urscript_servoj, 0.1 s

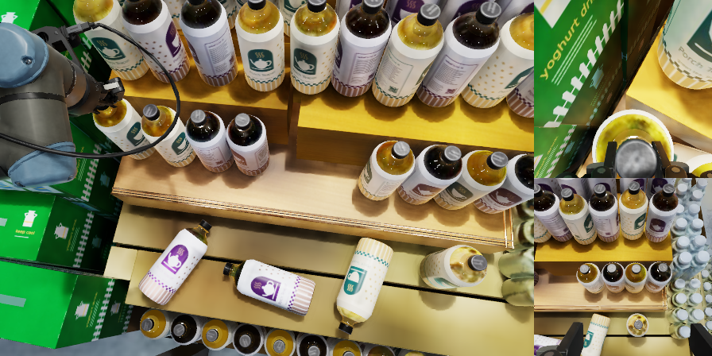R joints -74 -55 -110 -78 84 15, 380 -365 703, 48 1 -88, 0 -100 -2, 88. L joints -73 -110 -121 -20 95 -12, 586 374 326, 32 19 -93, 50 -86 0, 31. Camera 271 -47 953, 31 11 -95, 15 -99 -6
servoj([-1.2868, -0.9658, -1.9203, -1.3587, 1.4681, 0.2583]) # right
rq_move(0) # right
servoj([-1.2662, -1.9219, -2.1062, -0.3417, 1.6601, -0.2104]) # left
rq_move(163) # left

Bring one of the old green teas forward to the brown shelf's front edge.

servoj([-1.2629, -1.9147, -2.1209, -0.3319, 1.6586, -0.2072]) # left
rq_move(255) # left
